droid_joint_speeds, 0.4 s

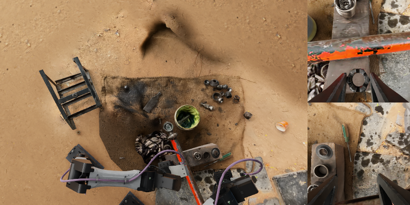R joints -23 108 108 -67 5 11, 400 -389 266, 33 -23 -92, -58 -82 0, 53. L joints -58 112 88 -34 -13 -19, 295 -197 178, 47 -32 -82, -57 -82 0, 33. Camera 301 -58 1100, 20 16 -97, 63 -77 0

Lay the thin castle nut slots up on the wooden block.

[0.00, 0.00, 0.00, 0.00, 0.00, 0.00, 0.42, 0.00, 0.02, -0.08, 0.10, 0.00, 0.00, 0.69]
